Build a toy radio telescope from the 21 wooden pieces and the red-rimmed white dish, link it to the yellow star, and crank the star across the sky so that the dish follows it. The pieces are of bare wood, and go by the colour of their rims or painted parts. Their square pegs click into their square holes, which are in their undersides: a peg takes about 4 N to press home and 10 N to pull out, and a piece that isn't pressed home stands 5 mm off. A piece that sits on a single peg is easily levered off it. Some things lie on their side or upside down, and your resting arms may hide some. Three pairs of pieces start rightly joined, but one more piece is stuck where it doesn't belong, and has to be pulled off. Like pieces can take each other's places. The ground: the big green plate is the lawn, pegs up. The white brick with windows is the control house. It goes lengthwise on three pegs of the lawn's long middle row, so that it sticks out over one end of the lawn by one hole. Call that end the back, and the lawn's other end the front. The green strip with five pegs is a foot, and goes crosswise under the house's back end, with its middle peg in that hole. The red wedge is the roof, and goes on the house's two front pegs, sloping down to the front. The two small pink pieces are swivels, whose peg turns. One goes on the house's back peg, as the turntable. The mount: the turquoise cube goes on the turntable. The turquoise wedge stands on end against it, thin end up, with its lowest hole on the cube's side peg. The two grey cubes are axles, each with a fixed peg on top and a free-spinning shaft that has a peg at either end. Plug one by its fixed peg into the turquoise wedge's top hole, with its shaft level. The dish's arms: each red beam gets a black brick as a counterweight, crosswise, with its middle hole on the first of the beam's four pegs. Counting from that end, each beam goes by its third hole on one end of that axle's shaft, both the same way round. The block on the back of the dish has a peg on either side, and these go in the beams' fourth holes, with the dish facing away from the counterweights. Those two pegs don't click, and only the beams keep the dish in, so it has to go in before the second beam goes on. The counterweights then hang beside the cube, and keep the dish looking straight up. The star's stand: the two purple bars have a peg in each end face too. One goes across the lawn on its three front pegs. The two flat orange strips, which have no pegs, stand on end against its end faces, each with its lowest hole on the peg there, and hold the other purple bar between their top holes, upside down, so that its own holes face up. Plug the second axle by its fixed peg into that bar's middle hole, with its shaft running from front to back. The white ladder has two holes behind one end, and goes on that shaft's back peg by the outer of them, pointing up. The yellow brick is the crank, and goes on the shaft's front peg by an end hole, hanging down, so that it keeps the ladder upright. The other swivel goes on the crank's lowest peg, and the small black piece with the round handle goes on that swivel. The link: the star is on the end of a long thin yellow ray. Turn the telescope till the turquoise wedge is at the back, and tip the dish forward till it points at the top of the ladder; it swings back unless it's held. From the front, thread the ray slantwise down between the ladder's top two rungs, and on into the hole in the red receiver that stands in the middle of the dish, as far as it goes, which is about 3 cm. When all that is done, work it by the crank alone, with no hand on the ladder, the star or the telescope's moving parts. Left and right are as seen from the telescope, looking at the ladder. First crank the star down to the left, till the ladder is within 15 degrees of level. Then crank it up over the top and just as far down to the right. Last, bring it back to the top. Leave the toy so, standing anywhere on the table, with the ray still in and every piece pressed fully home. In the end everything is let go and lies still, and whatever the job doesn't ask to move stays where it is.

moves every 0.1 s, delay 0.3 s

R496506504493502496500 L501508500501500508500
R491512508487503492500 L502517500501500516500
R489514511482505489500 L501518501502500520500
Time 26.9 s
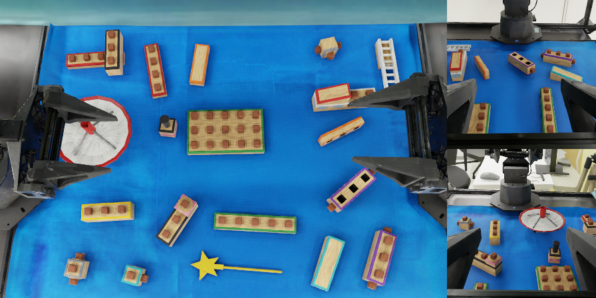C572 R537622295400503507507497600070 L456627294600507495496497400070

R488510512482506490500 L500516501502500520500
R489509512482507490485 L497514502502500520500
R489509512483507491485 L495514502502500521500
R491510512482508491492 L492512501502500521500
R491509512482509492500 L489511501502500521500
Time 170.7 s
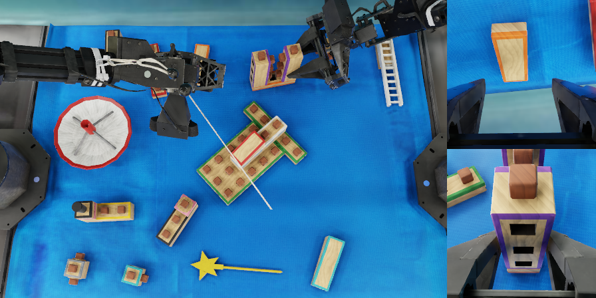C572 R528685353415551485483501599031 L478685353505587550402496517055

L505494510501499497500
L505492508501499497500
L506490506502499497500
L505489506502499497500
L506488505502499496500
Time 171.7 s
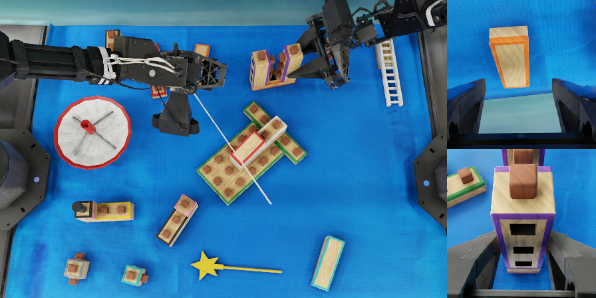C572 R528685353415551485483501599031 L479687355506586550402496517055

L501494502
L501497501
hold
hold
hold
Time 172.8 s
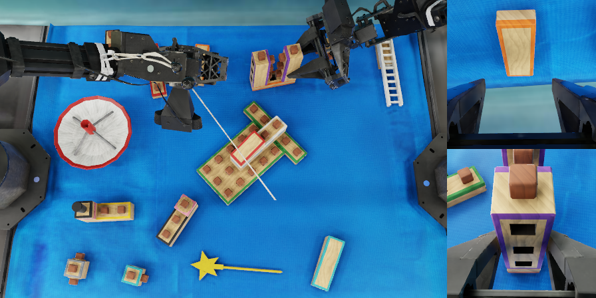C572 R528685353415551485483501599031 L480685357509585551401501516055

L499517503
L498515503
L498515503
L499515502
L498515502
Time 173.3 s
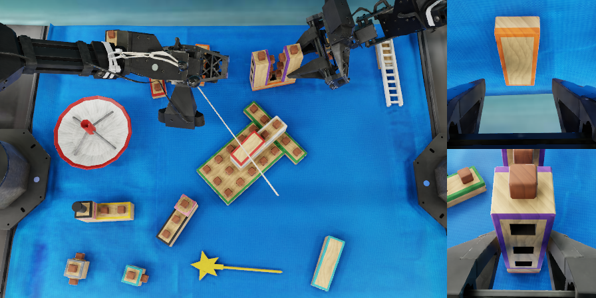C572 R528685353415551485483501599031 L481690360509586551401502515055

L498515502
L498515502
L498515503
L498513501
L498511500
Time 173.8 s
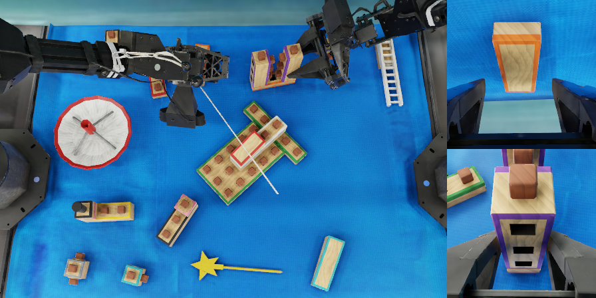C572 R528685353415551485483501599031 L481692361509586551401502515055

L498509499
L498509498
L498509499
L498507499
L499504500
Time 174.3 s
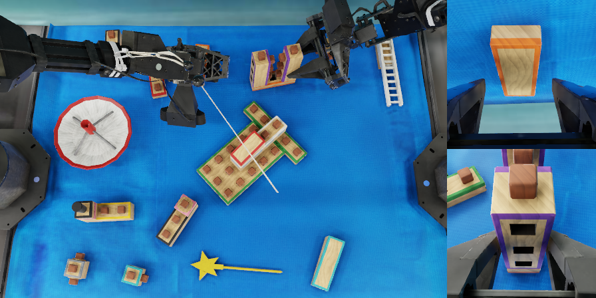C572 R528685353415551485483501599031 L481693362509586551401501515055

L500502500
hold
hold
hold
L500500500500499500460
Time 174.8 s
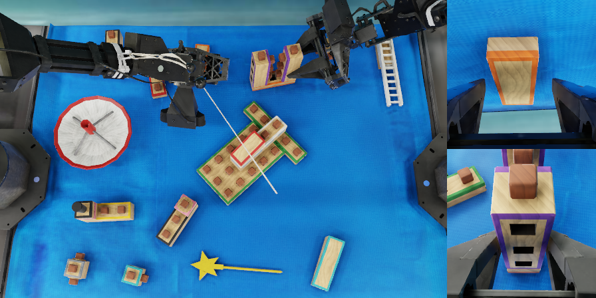C572 R528685353415551485483501599031 L481695361508586550401500515055

L500500500500499500460
L500500499500499500460
L500500499500500500470
L500500499500500500470
L500500499500500500470
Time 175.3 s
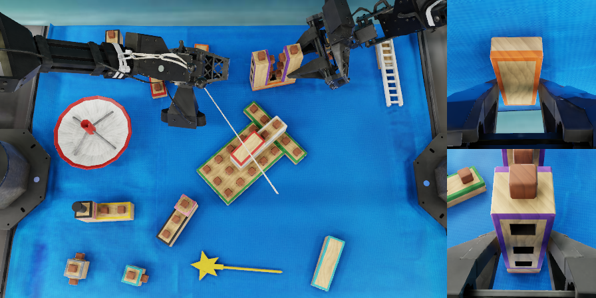C572 R528685353415551485483501599031 L481695362507586551401500514031

L500495499
L500491499
L501477499
L502464500500499499490
L506455501500492493490
L508454501499486489490
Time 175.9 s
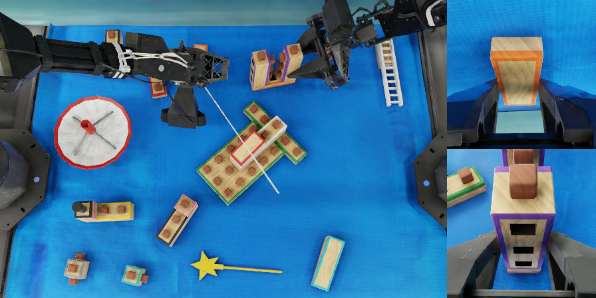C572 R528685353415551485483501599031 L480694361505586550401499513031

L509458501499483487490
L510462501498482486490
L510463500498482486490
L509464499497482486490
L508464499497482486490
